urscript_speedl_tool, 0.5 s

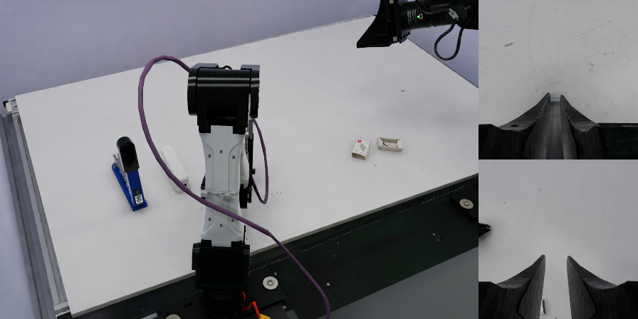R 275 543 989, -84 36 41, 51 27 82, 25. L -4 733 827, 6 30 95, 100 0 -6, 10. Camera 755, 0 67 74, 100 0 0

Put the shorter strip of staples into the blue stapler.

speedl(in_tool([0.000, 0.000, 0.000, 0.00, 0.00, 0.00]), a=5) # right
rq_move(184) # right
speedl(in_tool([0.071, -0.076, 0.008, 0.15, -0.53, -0.12]), a=5) # left
rq_move(235) # left
